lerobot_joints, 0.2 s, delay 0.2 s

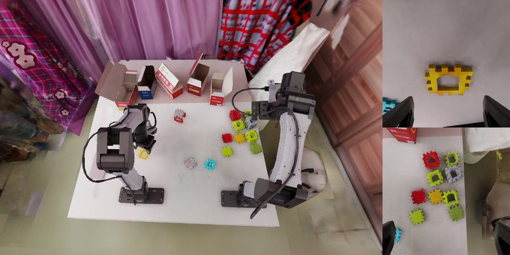R joints -12 78 98 -84 -5 -11, 278 -272 294, 44 1 -90, 2 -100 0, 98. L joints 1 95 58 -68 -6 19, 208 250 42, -27 9 -96, -33 -94 0, 69. Camera -140 3 944, 47 1 -88, 4 -100 0
{"right_j1.pos": -11.8, "right_j2.pos": 78.0, "right_j3.pos": 97.6, "right_j4.pos": -83.8, "right_j5.pos": -5.3, "right_j6.pos": -11.4, "right_grip.pos": 100, "left_j1.pos": 0.7, "left_j2.pos": 95.4, "left_j3.pos": 57.6, "left_j4.pos": -68.2, "left_j5.pos": -5.7, "left_j6.pos": 19.4, "left_grip.pos": 70}

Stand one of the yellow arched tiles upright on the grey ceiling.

{"right_j1.pos": -11.8, "right_j2.pos": 78.0, "right_j3.pos": 97.6, "right_j4.pos": -83.8, "right_j5.pos": -5.3, "right_j6.pos": -11.4, "right_grip.pos": 100, "left_j1.pos": 0.8, "left_j2.pos": 96.2, "left_j3.pos": 56.7, "left_j4.pos": -66.5, "left_j5.pos": -5.7, "left_j6.pos": 19.6, "left_grip.pos": 71}
